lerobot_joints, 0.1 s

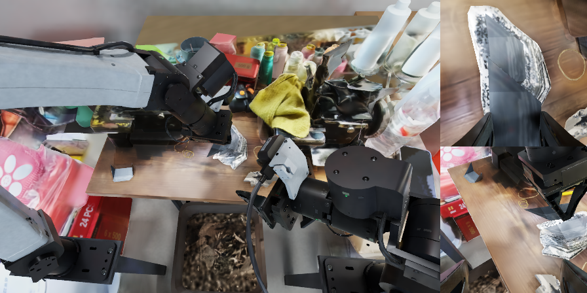R joints 59 43 17 -2 0 0, 145 -64 140, 44 76 -48, 86 -50 0, 71. L joints -46 104 69 -34 6 -33, 274 7 73, 19 -33 -92, -27 -92 27, 36. Camera -14 -29 515, 51 7 -86, 7 -100 -4
{"right_j1.pos": 59.2, "right_j2.pos": 43.2, "right_j3.pos": 17.0, "right_j4.pos": -2.5, "right_j5.pos": -0.4, "right_j6.pos": -0.3, "right_grip.pos": 72, "left_j1.pos": -45.5, "left_j2.pos": 103.6, "left_j3.pos": 69.4, "left_j4.pos": -33.9, "left_j5.pos": 5.5, "left_j6.pos": -32.5, "left_grip.pos": 36}

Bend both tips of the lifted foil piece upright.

{"right_j1.pos": 59.1, "right_j2.pos": 45.5, "right_j3.pos": 16.1, "right_j4.pos": 1.8, "right_j5.pos": -0.6, "right_j6.pos": -0.3, "right_grip.pos": 74, "left_j1.pos": -43.0, "left_j2.pos": 95.2, "left_j3.pos": 63.5, "left_j4.pos": -31.8, "left_j5.pos": 14.4, "left_j6.pos": -27.5, "left_grip.pos": 32}
